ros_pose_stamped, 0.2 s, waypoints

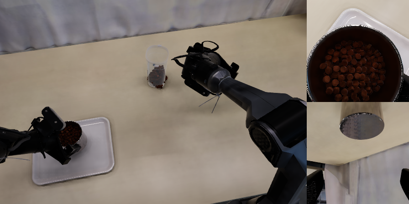R 446 -279 170, 52 -54 -66, 72 69 1, 99. L 285 215 89, 30 -44 -85, -83 -56 0, 79. Camera -2 -4 819, 45 -7 -89, -15 -99 0
right_pose: {position: {x: 0.4457, y: -0.2786, z: 0.1698}, orientation: {x: 0.361, y: 0.837, z: -0.158, w: 0.379}}
right_gripper: {position: 0.0993}
left_pose: {position: {x: 0.2852, y: 0.2151, z: 0.0895}, orientation: {x: 0.849, y: -0.451, z: 0.244, w: 0.129}}
left_gripper: {position: 0.0794}

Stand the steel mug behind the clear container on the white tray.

right_pose: {position: {x: 0.4457, y: -0.2787, z: 0.1698}, orientation: {x: 0.361, y: 0.837, z: -0.159, w: 0.379}}
right_gripper: {position: 0.0998}
left_pose: {position: {x: 0.2861, y: 0.2156, z: 0.0742}, orientation: {x: 0.851, y: -0.449, z: 0.243, w: 0.125}}
left_gripper: {position: 0.0596}
